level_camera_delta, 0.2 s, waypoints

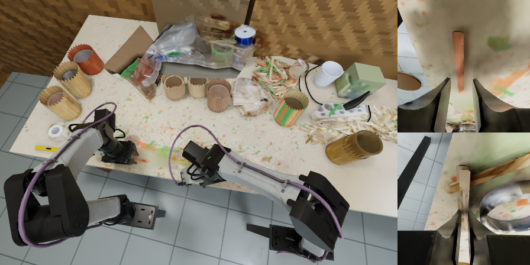R 82 728 135, 2 100 0, -22 1 98, 9. L -258 729 200, 1 100 -2, 12 2 99, 29. Camera 747, 0 92 39, 100 0 0

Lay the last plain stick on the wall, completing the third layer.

R495498497500502501491 L498506499502498500501
